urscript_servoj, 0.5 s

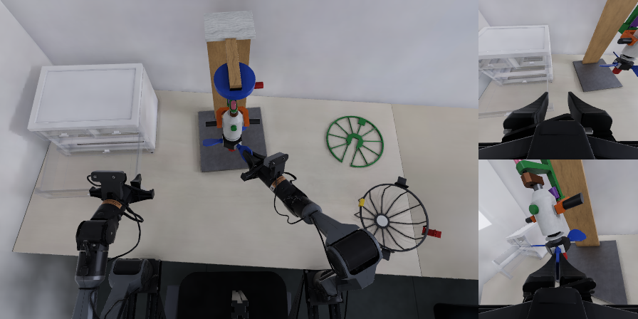R joints 23 96 -40 -17 -45 37, 370 -26 209, 73 67 -16, 56 -71 -44, 4. L joints -1 43 -42 -2 43 3, 242 303 281, 78 1 -63, 2 -100 0, 34. Camera -6 -3 1088, 37 0 -93, 6 -100 2
servoj([0.4100, 1.6842, -0.6965, -0.2991, -0.7855, 0.6502]) # right
rq_move(245) # right
servoj([-0.0132, 0.7506, -0.7394, -0.0394, 0.7491, 0.0534]) # left
rq_move(166) # left

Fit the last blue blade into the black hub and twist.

servoj([0.3944, 1.6993, -0.7014, -0.3307, -0.8021, 1.1072]) # right
rq_move(255) # right
rq_move(167) # left
